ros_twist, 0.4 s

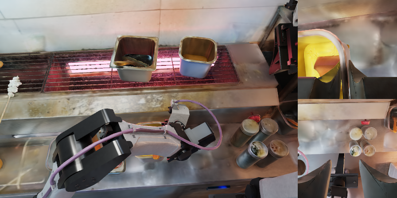R 274 -331 466, 51 -1 -86, 0 -100 1, 46. L 243 -58 141, 71 9 -70, -7 -98 -19, 10. Camera -63 19 850, 56 -3 -83, -5 -100 0

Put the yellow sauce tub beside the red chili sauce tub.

right_twist: {linear: {x: 0.000, y: 0.000, z: 0.000}, angular: {x: 0.00, y: 0.00, z: 0.00}}
right_gripper: {position: 0.046}
left_twist: {linear: {x: -0.001, y: 0.003, z: -0.051}, angular: {x: -0.01, y: 0.01, z: 0.00}}
left_gripper: {position: 0.000}
